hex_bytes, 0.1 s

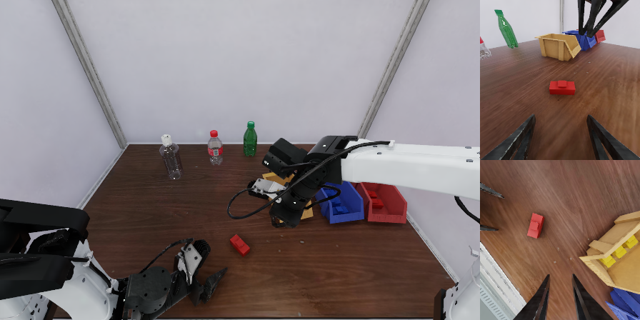R 102 460 312, -23 97 11, 48 1 87, 32. L -66 536 239, 70 30 65, 68 0 -73, 71. Camera 575, 0 63 77, 100 0 0

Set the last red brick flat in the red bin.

82B77A87D7ED7EF85FAB48008008008008008003B0
